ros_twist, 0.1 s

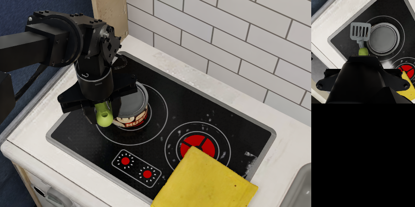R 277 64 69, 2 0 -100, 80 -60 1, 22. Camera 30 -191 635, 44 30 -84, 56 -83 0

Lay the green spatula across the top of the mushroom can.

twist: {linear: {x: 0.082, y: -0.009, z: 0.006}, angular: {x: 0.00, y: 0.00, z: 0.00}}
gripper: {position: 0.012}
